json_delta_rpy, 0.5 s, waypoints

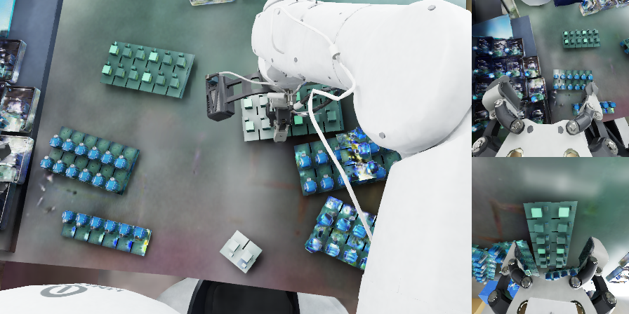R 451 -116 51, -2 20 -98, 99 13 0, 120. L 352 356 198, 78 -20 -60, -25 -97 0, 120. Camera 146 -200 843, 25 18 -95, 5 -98 -17

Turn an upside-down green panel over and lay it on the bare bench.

{"right": {"position": {"x": -1.5, "y": 0.2, "z": -31.6}, "rotation": {"roll": 0.1, "pitch": 0.1, "yaw": 0.0}}}
